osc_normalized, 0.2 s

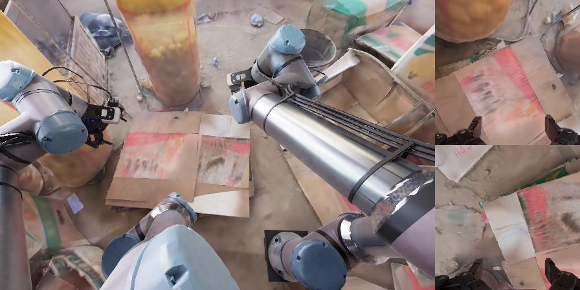R 541 -69 374, 15 29 -95, -92 38 -3, 87. L 378 370 402, 19 -10 -98, 86 -47 22, 88. Camera 82 0 945, 42 3 -91, 3 -100 -1

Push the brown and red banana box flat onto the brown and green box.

[-0.012, -0.061, 0.041, 0.006, 0.022, -0.005, -0.99, 0.000, 0.000, 0.000, 0.000, 0.000, 0.000, -0.99]
